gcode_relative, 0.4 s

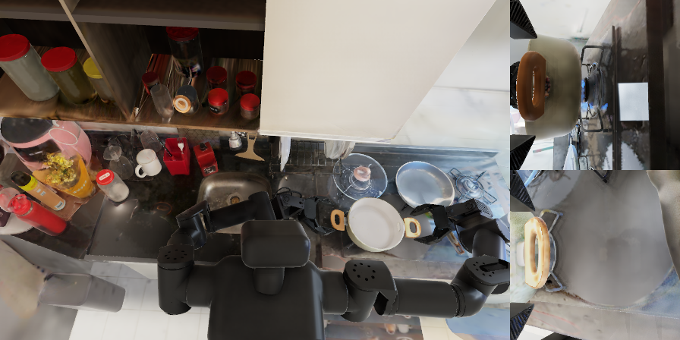R 297 -584 157, 2 47 -88, -100 7 2, 99. L 321 -292 152, -8 -94 -34, 100 -8 -1, 103. Camera -107 37 1271, 49 1 -87, 5 -100 2

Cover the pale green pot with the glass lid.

T1 G91 G1 X27.0 Y7.1 Z34.9 A-0.7 B0.1 C-4.0 S98.1
T2 G91 G1 X-0.5 Y31.1 Z15.9 A0.0 B0.1 C-0.1 S103.0
